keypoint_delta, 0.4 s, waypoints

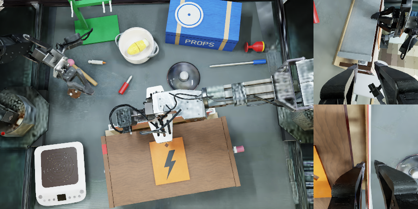R 8 842 136, 0 100 0, -17 0 99, 15. L -205 816 215, 80 30 -51, 26 -95 -15, 27. Camera 949, -1 98 21, 100 1 0

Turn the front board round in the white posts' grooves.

R500489498498501515503501485 L500500500499504501501495500
